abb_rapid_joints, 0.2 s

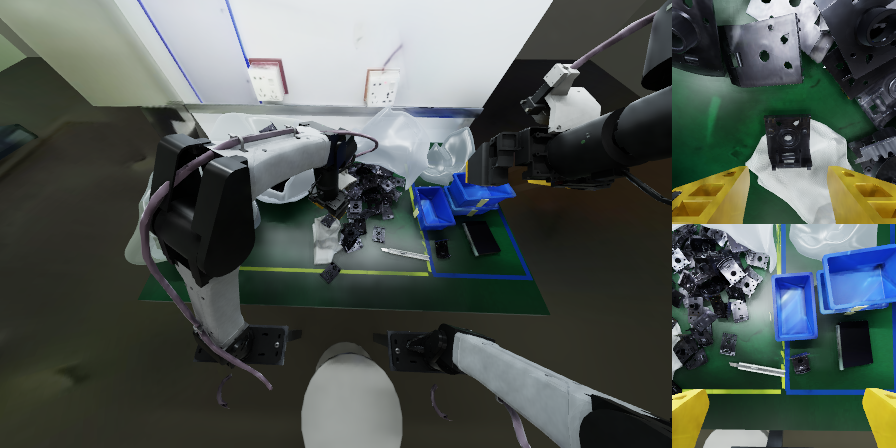R joints -13 77 98 -85 -7 -11, 272 -271 300, 46 2 -89, 1 -100 -2, 94. L joints -29 120 96 -65 0 7, 355 35 56, 2 -1 -100, -59 -81 -1, 47. Camera 43 -1 536, 48 3 -88, 4 -100 -1
T_ROB_R: MoveAbsJ [-13.0,76.7,97.8,-84.6,-6.7,-11.0], vmax, fine, tool0;
T_ROB_R: g_MoveTo 94.0;
T_ROB_L: MoveAbsJ [-29.2,119.8,95.6,-64.7,0.3,7.3], vmax, fine, tool0;
T_ROB_L: g_MoveTo 46.7;

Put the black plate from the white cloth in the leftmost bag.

T_ROB_L: MoveAbsJ [-29.2,122.6,92.8,-61.3,0.5,6.3], vmax, fine, tool0;
T_ROB_L: g_MoveTo 47.1;
